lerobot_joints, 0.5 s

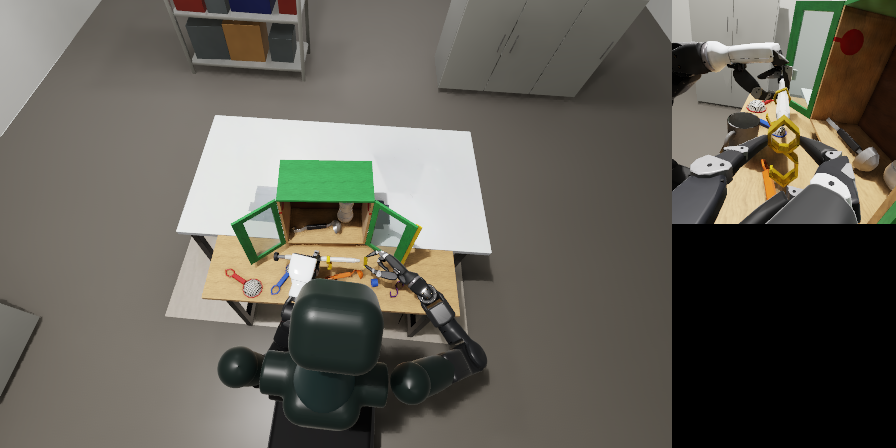R joints -23 -46 28 -15 29 2 13, 392 -107 187, 2 99 -12, 98 0 18, 26, tips 21 70 204, 17 117 202, 3 69 135, -20 76 137, -43 84 138. L joints -7 -5 -23 -38 104 9 -28, 395 60 171, 74 -39 -55, 61 5 79, 15, tips 7 93 183, 9 131 179, 20 97 133, 42 104 129, 65 111 125. Camera -82 -16 1277, 49 2 -87, 9 -100 2
{"right_j1.pos": -23.0, "right_j2.pos": -45.5, "right_j3.pos": 28.0, "right_j4.pos": -14.6, "right_j5.pos": 29.3, "right_j6.pos": 2.0, "right_j7.pos": 13.4, "right_grip.pos": 28, "right_thumb_x.pos": 21.0, "right_thumb_y.pos": 69.7, "right_thumb_z.pos": 203.8, "right_index_x.pos": 16.7, "right_index_y.pos": 117.2, "right_index_z.pos": 201.9, "right_middle_x.pos": 3.4, "right_middle_y.pos": 68.7, "right_middle_z.pos": 134.7, "right_ring_x.pos": -20.2, "right_ring_y.pos": 76.4, "right_ring_z.pos": 136.8, "right_little_x.pos": -43.1, "right_little_y.pos": 84.4, "right_little_z.pos": 138.0, "left_j1.pos": -6.9, "left_j2.pos": -4.9, "left_j3.pos": -23.4, "left_j4.pos": -37.9, "left_j5.pos": 104.2, "left_j6.pos": 9.3, "left_j7.pos": -28.5, "left_grip.pos": 17, "left_thumb_x.pos": 6.7, "left_thumb_y.pos": 93.2, "left_thumb_z.pos": 183.2, "left_index_x.pos": 9.4, "left_index_y.pos": 130.7, "left_index_z.pos": 179.2, "left_middle_x.pos": 19.6, "left_middle_y.pos": 96.9, "left_middle_z.pos": 132.6, "left_ring_x.pos": 41.9, "left_ring_y.pos": 103.8, "left_ring_z.pos": 129.0, "left_little_x.pos": 64.7, "left_little_y.pos": 110.8, "left_little_z.pos": 125.3}

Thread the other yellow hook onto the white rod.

{"right_j1.pos": -25.0, "right_j2.pos": -43.6, "right_j3.pos": 29.5, "right_j4.pos": -18.3, "right_j5.pos": 27.1, "right_j6.pos": 8.1, "right_j7.pos": 10.7, "right_grip.pos": 0, "right_thumb_x.pos": 21.0, "right_thumb_y.pos": 69.7, "right_thumb_z.pos": 203.8, "right_index_x.pos": 16.7, "right_index_y.pos": 117.1, "right_index_z.pos": 201.9, "right_middle_x.pos": 3.4, "right_middle_y.pos": 68.7, "right_middle_z.pos": 134.7, "right_ring_x.pos": -20.2, "right_ring_y.pos": 76.4, "right_ring_z.pos": 136.8, "right_little_x.pos": -43.1, "right_little_y.pos": 84.4, "right_little_z.pos": 138.0, "left_j1.pos": -6.9, "left_j2.pos": -4.9, "left_j3.pos": -23.4, "left_j4.pos": -37.9, "left_j5.pos": 104.2, "left_j6.pos": 9.3, "left_j7.pos": -28.5, "left_grip.pos": 0, "left_thumb_x.pos": 6.7, "left_thumb_y.pos": 92.8, "left_thumb_z.pos": 183.3, "left_index_x.pos": 9.4, "left_index_y.pos": 130.5, "left_index_z.pos": 179.2, "left_middle_x.pos": 19.6, "left_middle_y.pos": 96.9, "left_middle_z.pos": 132.6, "left_ring_x.pos": 41.9, "left_ring_y.pos": 103.8, "left_ring_z.pos": 129.0, "left_little_x.pos": 64.6, "left_little_y.pos": 110.8, "left_little_z.pos": 125.3}
